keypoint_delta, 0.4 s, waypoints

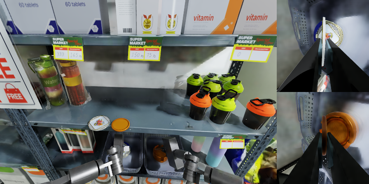R 160 725 537, -26 69 67, 25 72 -65, 6. L -108 716 537, 1 77 63, -2 63 -77, 5. Base. Camera 823, 0 50 87, 100 0 0

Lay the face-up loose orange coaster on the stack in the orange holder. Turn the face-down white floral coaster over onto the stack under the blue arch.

R499503503502505495499496502 L504503502500498501499505493 B500500500
